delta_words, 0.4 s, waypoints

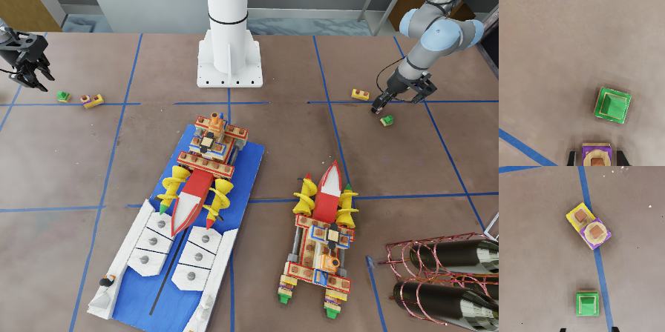R -675 630 592, 0 100 0, -12 0 -99, 49. L 543 690 586, 0 100 0, -81 0 -58, 49. Camera 705, 4 91 42, 100 -5 0

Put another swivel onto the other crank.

R down 1 open 1 L right 0 close 40
